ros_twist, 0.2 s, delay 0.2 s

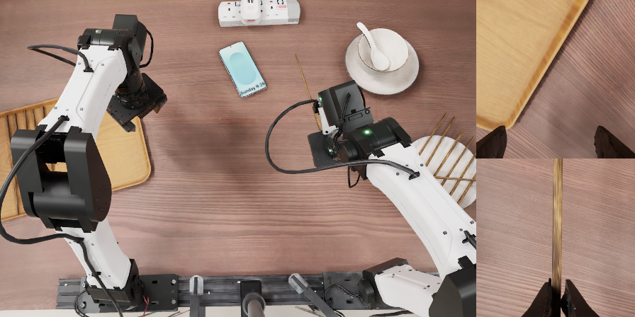R 287 -158 110, 33 4 -94, 21 -98 3, 5. L 361 228 90, -8 3 -100, 70 -71 -7, 62. Camera 16 18 889, 30 1 -95, -1 -100 -1

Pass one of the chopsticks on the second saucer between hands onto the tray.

right_twist: {linear: {x: 0.003, y: 0.071, z: -0.014}, angular: {x: 0.02, y: 0.02, z: 0.71}}
right_gripper: {position: 0.000}
left_twist: {linear: {x: 0.009, y: -0.104, z: 0.021}, angular: {x: 0.01, y: 0.00, z: 0.23}}
left_gripper: {position: 0.070}
